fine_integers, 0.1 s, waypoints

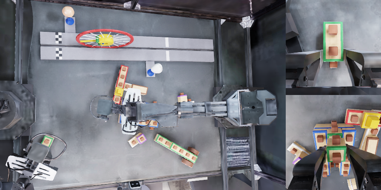R -13 39 93, 0 -2 -100, 99 -15 1, 31. L -148 341 23, 45 -21 -87, -41 -91 0, 31. Camera -4 197 870, 7 -27 -96, -2 -96 27
-1282,3876,9286,23689,20405,-106,3074,-14840,34096,2293,28678,-6203,7662,3092

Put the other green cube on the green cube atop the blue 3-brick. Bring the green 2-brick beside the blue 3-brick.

-1288,4059,9135,23813,20442,-29,0,-14875,34066,2226,28710,-6270,7673,0
